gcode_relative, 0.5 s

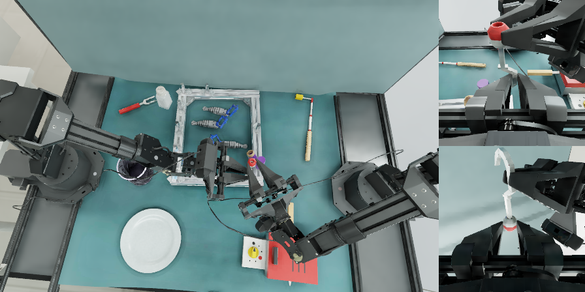R 2 -94 229, 87 50 0, -50 87 1, 19. L -5 -85 165, -2 -98 -20, -100 2 -1, 6. Camera -175 -21 802, 36 2 -93, 7 -100 1

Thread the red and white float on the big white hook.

T1 G91 G1 X-0.5 Y-0.5 Z-4.7 A0.2 B-0.1 C0.2 S33.7
T2 G91 G1 X0.9 Y0.3 Z-0.5 A0.2 B0.0 C0.1 S0.0
